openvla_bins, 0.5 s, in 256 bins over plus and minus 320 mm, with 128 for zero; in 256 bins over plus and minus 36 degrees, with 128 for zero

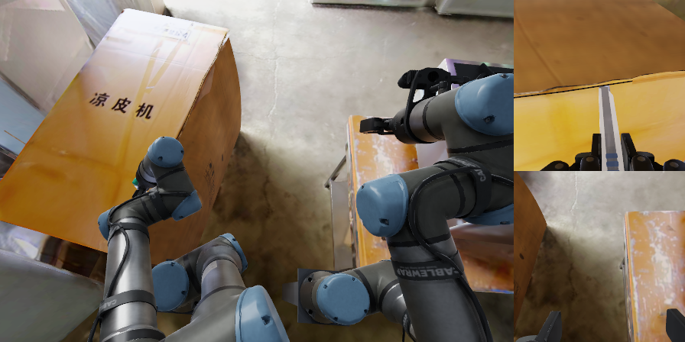R 307 -97 630, 3 -6 100, 100 7 -3, 88. L -372 56 851, -52 35 78, -26 81 -53, 20. Camera 1052, 2 -41 -91

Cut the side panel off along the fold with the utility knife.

128 128 128 128 128 128 255 121 153 118 115 125 129 1
